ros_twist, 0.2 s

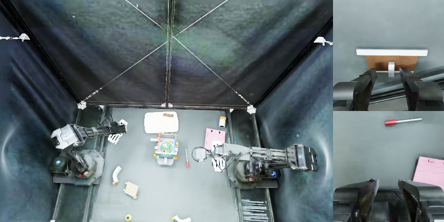R 28 -262 177, 0 2 -100, 100 -1 0, 32. L 217 322 27, 23 38 -90, -88 47 -2, 36. Camera -212 12 1254, 44 -1 -90, 2 -100 2

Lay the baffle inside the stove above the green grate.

right_twist: {linear: {x: 0.004, y: 0.002, z: 0.000}, angular: {x: 0.00, y: 0.00, z: 0.00}}
right_gripper: {position: 0.032}
left_twist: {linear: {x: 0.001, y: -0.003, z: -0.001}, angular: {x: -0.04, y: 0.00, z: -0.02}}
left_gripper: {position: 0.036}
